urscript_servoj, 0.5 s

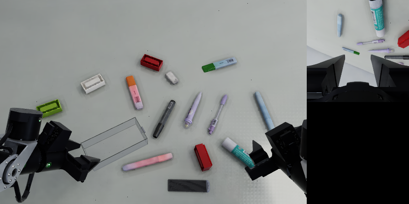R joints 3 42 24 -27 0 -26, 247 -284 139, 71 3 -71, -34 89 -31, 52. L joints -17 82 33 -12 25 13, 261 131 73, 30 -54 -79, 65 72 -25, 72. Camera 31 -16 719, 49 -3 -87, -7 -100 0
servoj([0.0477, 0.7394, 0.4269, -0.4637, 0.0023, -0.4538]) # right
rq_move(105) # right
servoj([-0.2887, 1.4245, 0.5806, -0.2109, 0.4444, 0.2288]) # left
rq_move(46) # left

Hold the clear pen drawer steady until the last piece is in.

servoj([0.0387, 1.4981, 0.7384, -0.6777, -0.1165, -0.6901]) # right
rq_move(108) # right
servoj([-0.1426, 1.6084, 0.4103, 0.3465, 0.7897, 0.6729]) # left
rq_move(0) # left
